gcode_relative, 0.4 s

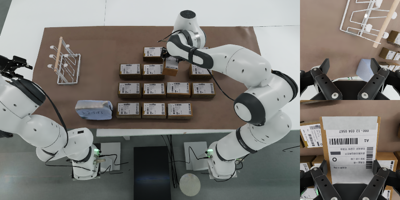R 487 -108 170, -6 14 -99, -13 -98 -13, 79. L 393 697 223, 4 -52 -86, 35 -79 50, 88. Camera -140 10 1135, 37 1 -93, -1 -100 -1

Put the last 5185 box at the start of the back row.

T1 G91 G1 X3.4 Y-8.7 Z-4.7 A-0.3 B-2.0 C16.9 S38.4
T2 G91 G1 X0.0 Y48.1 Z-8.9 A3.3 B-2.6 C-6.7 S88.4
